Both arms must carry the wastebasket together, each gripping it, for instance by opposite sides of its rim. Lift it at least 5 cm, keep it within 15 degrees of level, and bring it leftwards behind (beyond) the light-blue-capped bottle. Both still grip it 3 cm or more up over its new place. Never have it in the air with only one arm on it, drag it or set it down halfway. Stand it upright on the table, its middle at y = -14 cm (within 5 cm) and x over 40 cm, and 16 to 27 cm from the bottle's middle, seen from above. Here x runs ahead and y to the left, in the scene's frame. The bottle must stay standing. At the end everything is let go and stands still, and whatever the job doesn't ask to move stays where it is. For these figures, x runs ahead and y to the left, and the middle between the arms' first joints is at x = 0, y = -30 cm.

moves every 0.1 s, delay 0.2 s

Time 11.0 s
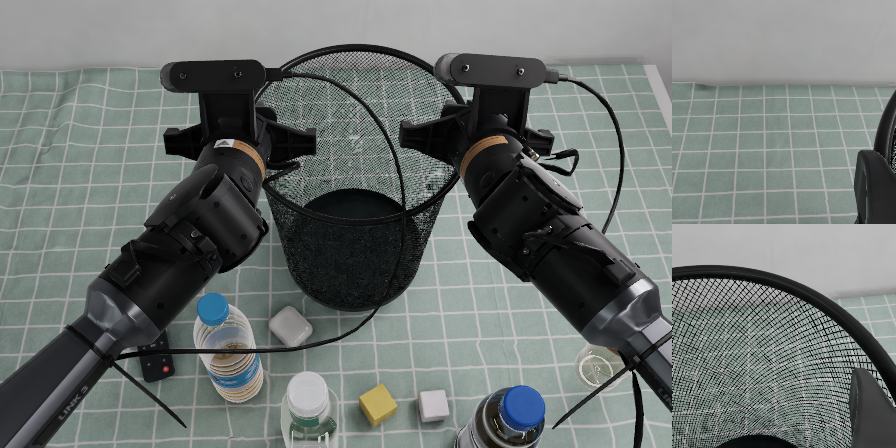C558 R528625364495549587600509501014 L475626363500547588600499501012

R463484523505492502490 L464485509502492489490
R462484523505492501490 L463485510502492489490
R464483521505492501490 L466485509503492489490
R464483522505493501490 L466484509503492489490
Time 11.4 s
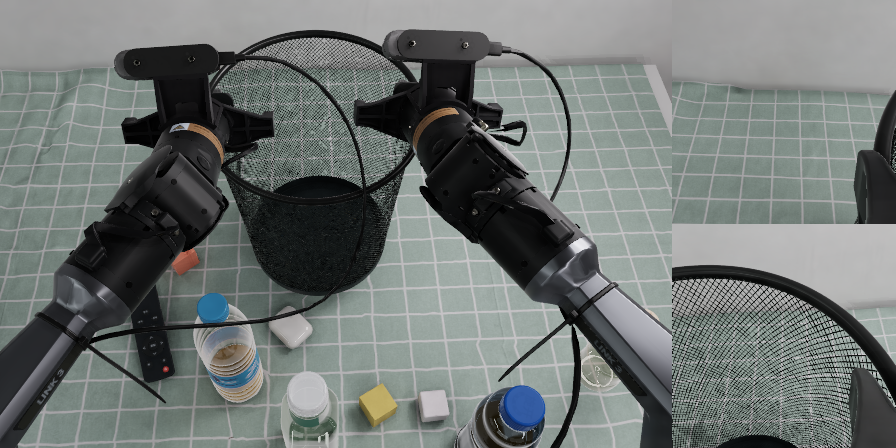C558 R516626372489549586599509508014 L463626367494548588600499508012

R464483522505493501490 L464484510504492489490
R465483521505494502490 L466483510504493489490
R478483513505495502490 L478483506504495489490
R483486511505496502490 L483485506505496489490
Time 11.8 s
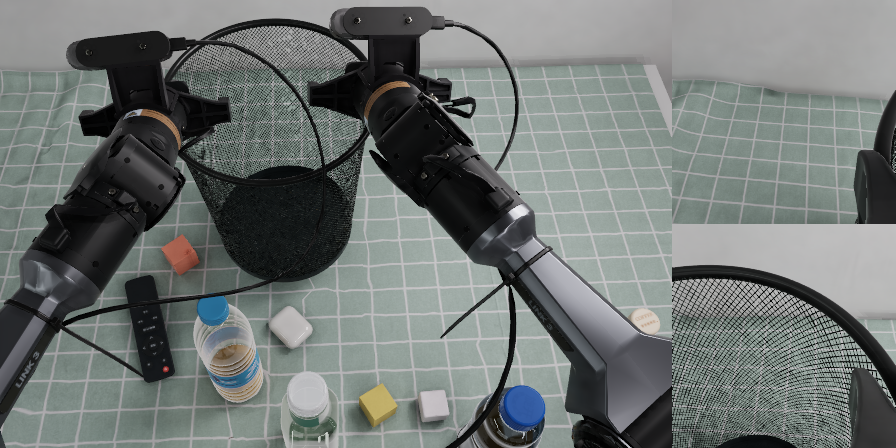C558 R503626379483550585599509514014 L451626371488548587599499514012

R485486512506497501490 L486486507505496489490
R484486512506497502490 L486487508506496489490
R485488511506498502490 L488488507505497489490
R488487508506498501490 L489488505505497489490
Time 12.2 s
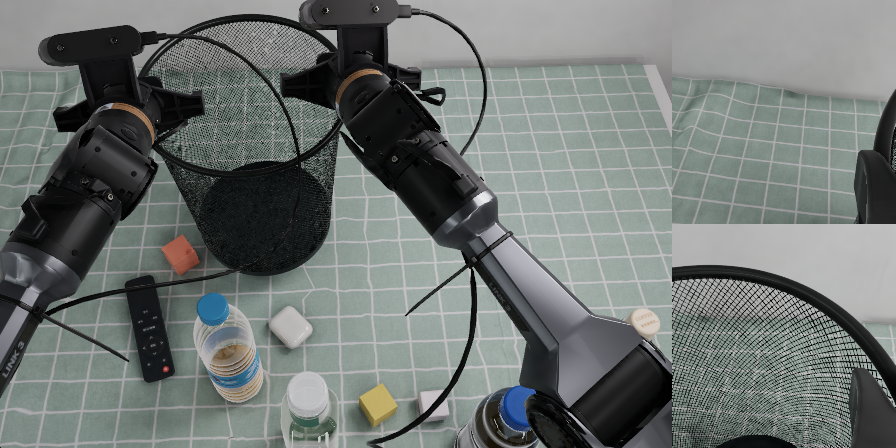C558 R497627382481550584598509517014 L445627372486549586599499517011

R492488506506498501490 L493488504505497489490
R494488505506498501490 L495489503506497489490
R495489505506498501490 L496490503506497488490
R495489505507498501490 L496490503506497489490
